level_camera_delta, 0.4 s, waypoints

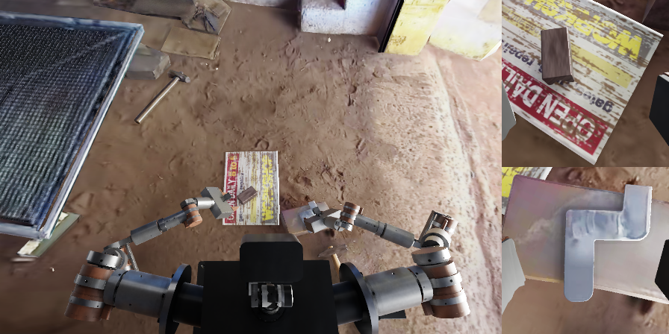R 272 1349 500, -22 87 45, 91 1 41, 72. L -111 1335 573, 54 76 35, 54 1 -84, 72. Camera 1543, -1 87 50, 100 1 0

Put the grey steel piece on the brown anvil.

done
